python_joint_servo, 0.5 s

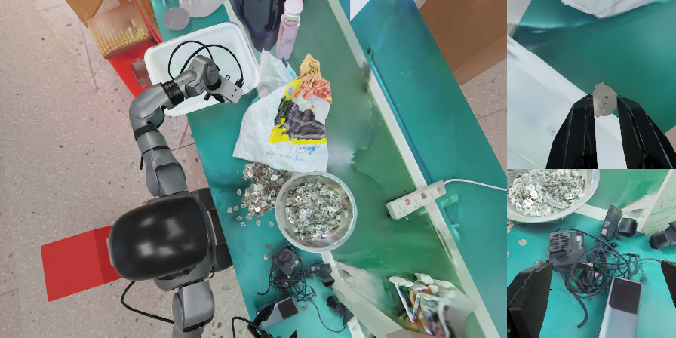R joints 22 -39 -71 -49 27 73 73, 166 -277 213, 74 32 -59, 40 -92 -1, 80. L joints 29 87 38 7 -10 27 -75, 186 398 134, 19 -6 -98, -72 -69 -10, 16. Camera 173 9 875, 5 17 -98, 96 -29 0
right.servo_j([0.378, -0.678, -1.245, -0.852, 0.479, 1.267, 1.281])
right.gripper.move(0.080)
left.servo_j([0.503, 1.525, 0.660, 0.117, -0.171, 0.468, -1.313])
left.gripper.move(0.016)

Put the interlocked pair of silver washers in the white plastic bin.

left.servo_j([0.249, 1.357, 0.407, 0.704, -0.047, 0.211, -0.902])
left.gripper.move(0.000)
